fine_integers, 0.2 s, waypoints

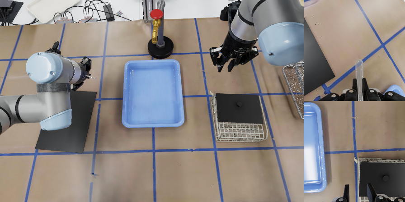R 528 -243 267, 0 0 -100, -1 -100 0, 30. L 591 254 149, 47 1 -88, 75 -52 40, 10. Camera 176 -17 806, 41 2 -91, -2 -100 -3
52785,-24286,26669,-31391,206,5,2988,59120,25375,14888,24775,13929,6333,1041

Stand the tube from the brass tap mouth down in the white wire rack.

59448,-19570,29695,-31393,-1,3,3003,59911,15854,16171,24822,9744,10450,10
